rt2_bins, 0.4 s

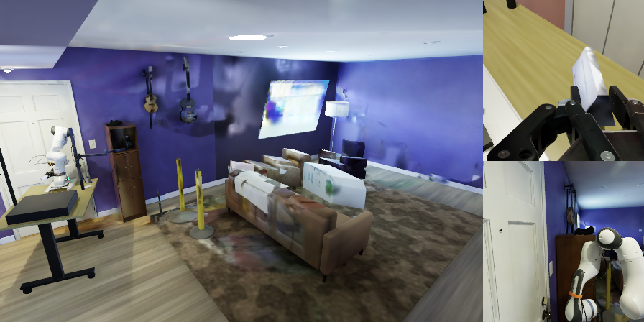R -184 106 -147, -56 -73 -39, -79 61 1, 36. Camera 1018 -3515 1035, 35 89 -31, 93 -36 0

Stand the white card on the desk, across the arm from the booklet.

0 102 106 115 128 128 153 152
